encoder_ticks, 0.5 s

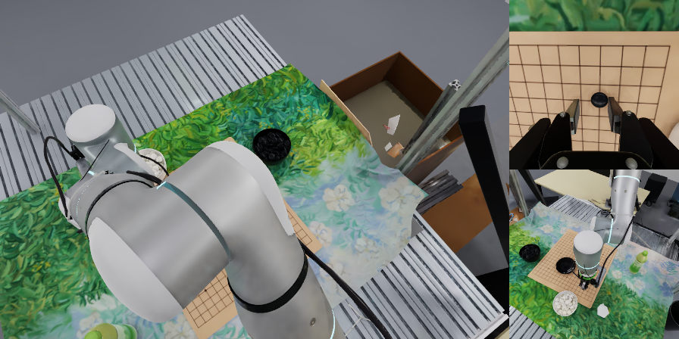R joints 7 -39 11 101 -7 44 -73, 598 80 28, -9 -1 -100, 99 9 -9, 34. Camera 146 -1 996, 39 -24 -89, -52 -85 0
2133,1607,2172,3201,1972,2548,1219,34

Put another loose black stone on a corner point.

2029,1653,2159,3192,1989,2503,1092,35
